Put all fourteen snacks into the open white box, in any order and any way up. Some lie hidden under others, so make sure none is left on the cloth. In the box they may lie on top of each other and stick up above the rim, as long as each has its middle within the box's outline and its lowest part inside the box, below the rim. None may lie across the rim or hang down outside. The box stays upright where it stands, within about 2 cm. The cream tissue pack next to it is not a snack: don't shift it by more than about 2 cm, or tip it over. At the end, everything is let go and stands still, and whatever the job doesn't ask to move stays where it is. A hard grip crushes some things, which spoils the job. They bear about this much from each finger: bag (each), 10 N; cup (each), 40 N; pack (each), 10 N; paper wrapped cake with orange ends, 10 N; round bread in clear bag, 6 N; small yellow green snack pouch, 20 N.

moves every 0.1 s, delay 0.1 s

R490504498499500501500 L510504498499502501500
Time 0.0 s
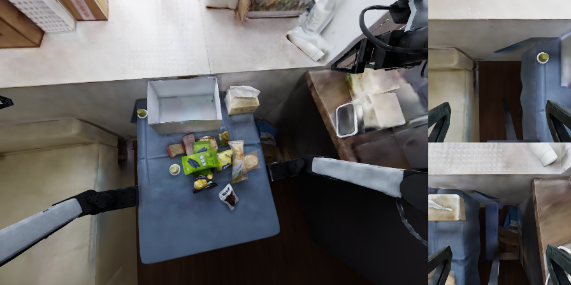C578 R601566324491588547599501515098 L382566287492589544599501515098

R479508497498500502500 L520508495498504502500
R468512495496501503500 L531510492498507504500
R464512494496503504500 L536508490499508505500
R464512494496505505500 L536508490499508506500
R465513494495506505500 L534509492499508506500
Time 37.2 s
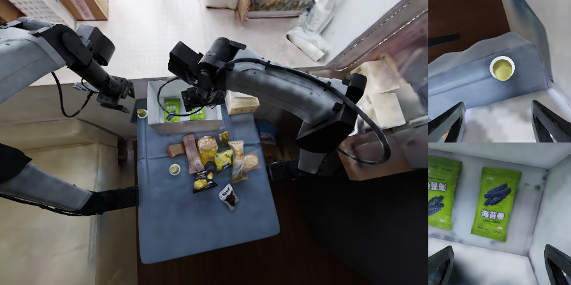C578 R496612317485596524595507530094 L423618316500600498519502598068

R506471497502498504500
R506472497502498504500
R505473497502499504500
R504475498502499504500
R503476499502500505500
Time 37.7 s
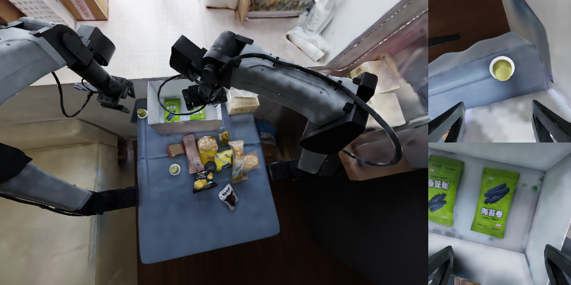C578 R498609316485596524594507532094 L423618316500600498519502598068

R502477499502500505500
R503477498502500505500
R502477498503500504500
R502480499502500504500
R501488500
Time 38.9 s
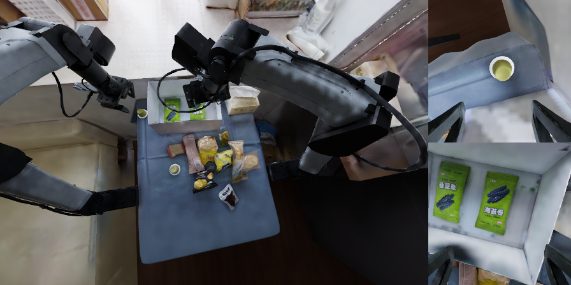C578 R499603316481595526594510533094 L424618317500600499519501598068

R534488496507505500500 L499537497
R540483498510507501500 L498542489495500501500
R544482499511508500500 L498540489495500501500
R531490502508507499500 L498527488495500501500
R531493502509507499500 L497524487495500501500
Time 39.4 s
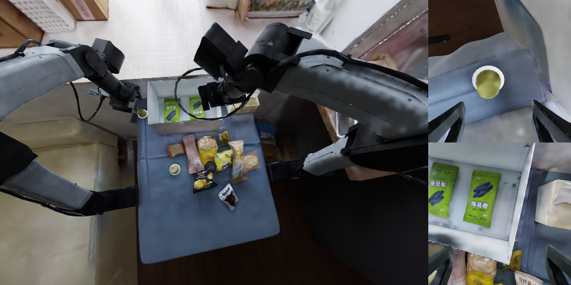C578 R512597313480592533595509530094 L424630320501600502519498598068

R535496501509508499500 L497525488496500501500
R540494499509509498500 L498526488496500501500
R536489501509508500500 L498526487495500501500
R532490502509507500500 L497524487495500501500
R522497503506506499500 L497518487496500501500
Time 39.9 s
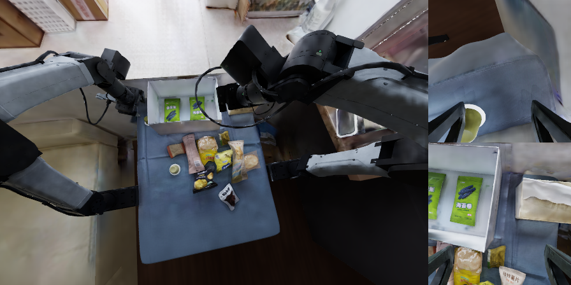C578 R524593311482589543596508526094 L424637320501600503519497598068

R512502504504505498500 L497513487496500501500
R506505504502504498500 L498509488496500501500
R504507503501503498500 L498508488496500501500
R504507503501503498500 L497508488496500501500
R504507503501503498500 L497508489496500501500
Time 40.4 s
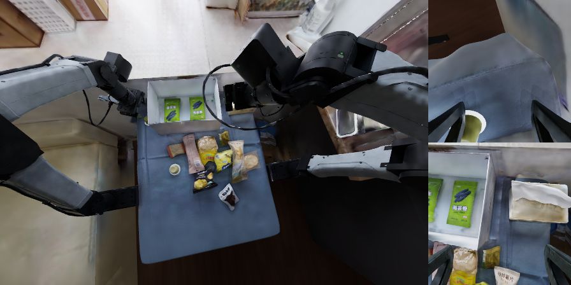C578 R528591311482587546597507524094 L424639320500600502519498598068

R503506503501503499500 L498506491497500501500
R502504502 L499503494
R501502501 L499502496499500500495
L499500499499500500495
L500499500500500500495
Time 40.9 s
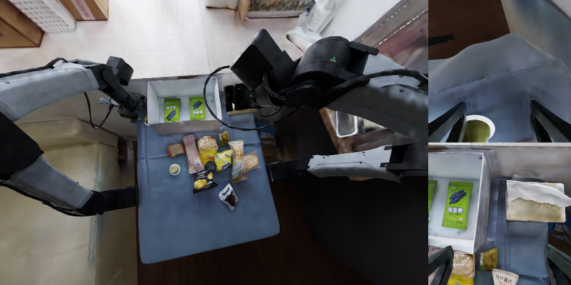C578 R529592312485587547598506521094 L424641317500600499519501598065

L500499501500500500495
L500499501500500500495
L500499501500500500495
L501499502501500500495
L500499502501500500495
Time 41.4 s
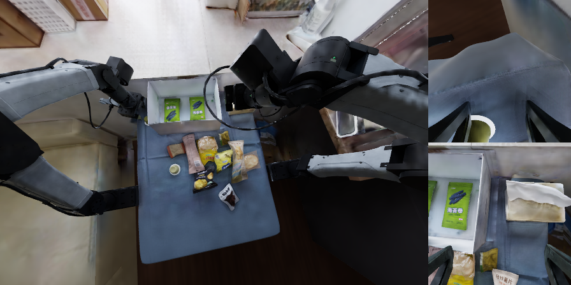C578 R529592312485587547598506521094 L424641317500600499519501598056

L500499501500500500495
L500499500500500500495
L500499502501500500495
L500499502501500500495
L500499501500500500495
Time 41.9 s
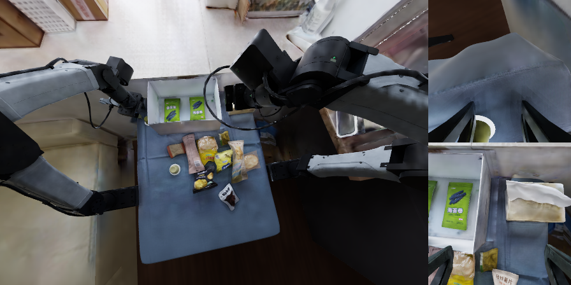C578 R529592312485587547598506521094 L424641317500600499519501598047

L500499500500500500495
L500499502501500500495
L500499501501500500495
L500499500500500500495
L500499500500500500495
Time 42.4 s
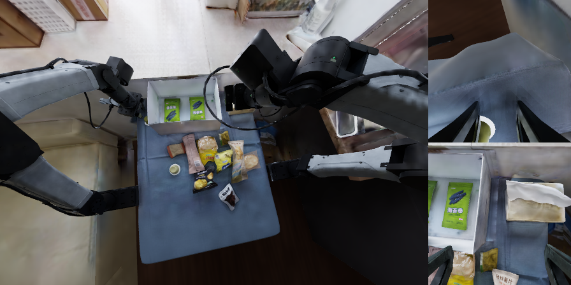C578 R529592312485587547598506521094 L424641317500600499519501598038

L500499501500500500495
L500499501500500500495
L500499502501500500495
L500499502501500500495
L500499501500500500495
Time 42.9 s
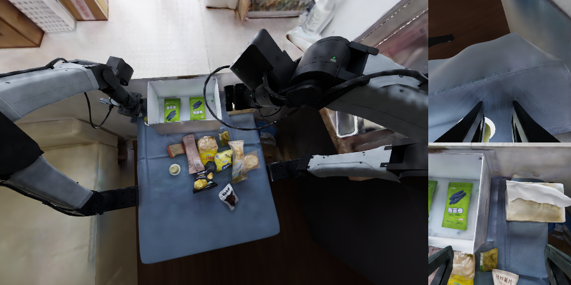C578 R529592312485587547598506521094 L424641317500600499519501598028

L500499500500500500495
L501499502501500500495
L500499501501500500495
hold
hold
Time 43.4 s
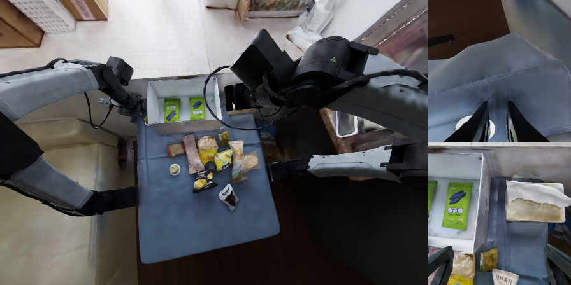C578 R529592312485587547598506521094 L424641317500600499519501598020

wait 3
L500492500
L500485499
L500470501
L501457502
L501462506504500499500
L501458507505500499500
